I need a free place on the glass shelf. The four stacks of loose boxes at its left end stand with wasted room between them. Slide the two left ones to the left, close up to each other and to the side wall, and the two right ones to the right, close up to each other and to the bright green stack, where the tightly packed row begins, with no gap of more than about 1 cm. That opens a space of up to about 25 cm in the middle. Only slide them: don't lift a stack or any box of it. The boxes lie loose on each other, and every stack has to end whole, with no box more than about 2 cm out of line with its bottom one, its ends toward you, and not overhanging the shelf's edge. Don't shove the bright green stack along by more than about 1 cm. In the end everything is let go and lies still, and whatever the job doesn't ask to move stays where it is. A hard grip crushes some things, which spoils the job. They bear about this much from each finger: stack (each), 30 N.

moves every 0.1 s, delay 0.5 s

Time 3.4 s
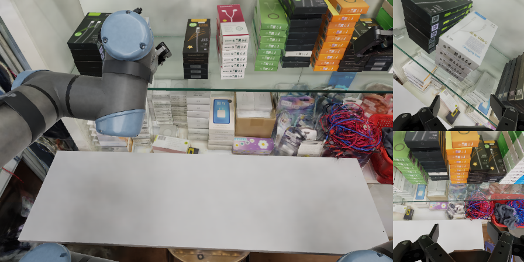C550 R592587370502587549600500497088 L464612396489573568579465550087

L501501500
L501501500
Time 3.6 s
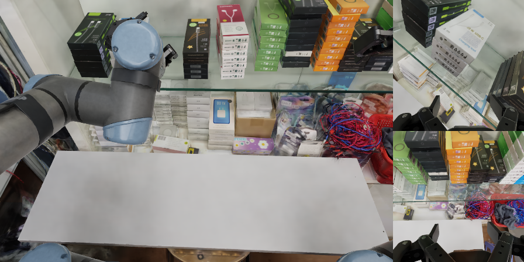C550 R592587370502587549600500497088 L468613396490571570577461551087

hold
hold
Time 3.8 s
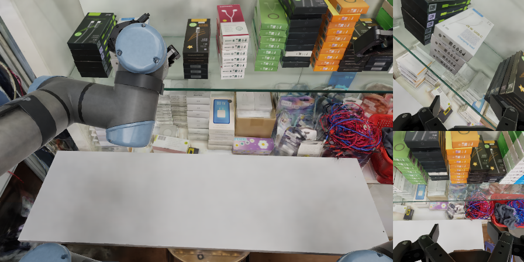C550 R592587370502587549600500497088 L470613396490570570576460551087

hold
L499503505502494496460
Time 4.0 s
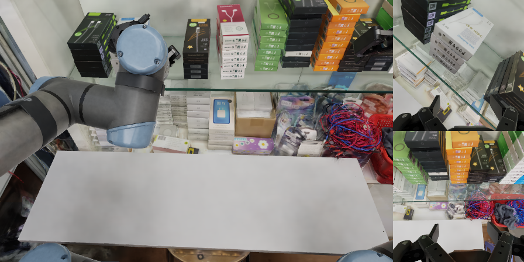C550 R592587370502587549600500497088 L470613396490570570576459551087

L498505509505488492460
L497508513507482488460
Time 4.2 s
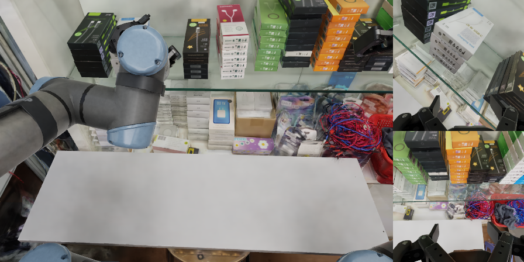C550 R592587370502587549600500497088 L470614396490570571575459551087

L497509516509478486490
L497510517510476484460
L497511518511476483460
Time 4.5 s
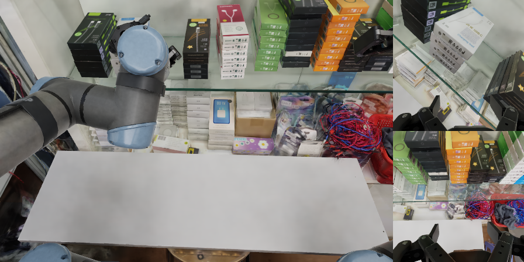C550 R592587370502587549600500497088 L470614396490570570575459551087

L497511518511475483460
L497511518511475483460
